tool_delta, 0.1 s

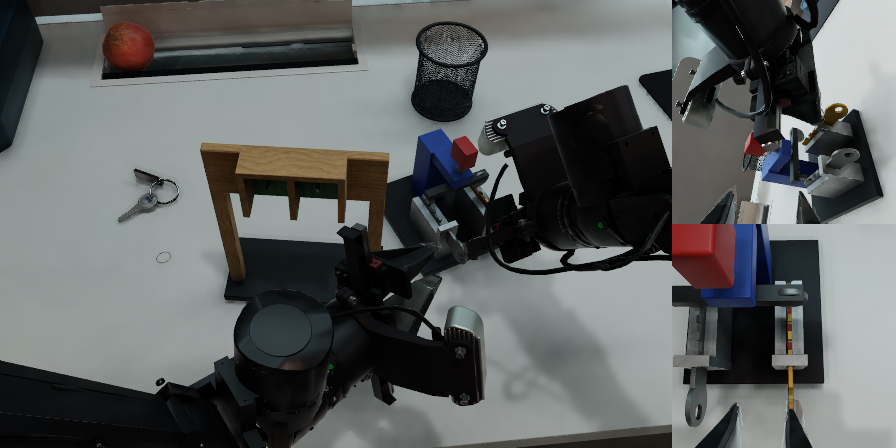R 177 521 396, -23 80 55, 92 -1 39, 26. L 77 460 300, 67 15 73, 16 92 -34, 31. Camera 611, 0 80 60, 100 0 0

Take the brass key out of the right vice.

R493507510501523499499 L500500500500500500501
